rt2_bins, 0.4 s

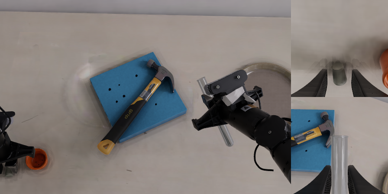R 401 -169 155, 62 36 -69, 49 -87 -1, 19. L 260 321 24, -29 1 -96, 4 -100 -2, 31. Camera 86 -24 886, 39 1 -92, 1 -100 0

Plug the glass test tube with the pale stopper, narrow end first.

0 128 128 128 128 128 128 235 128 128 128 128 128 128 171
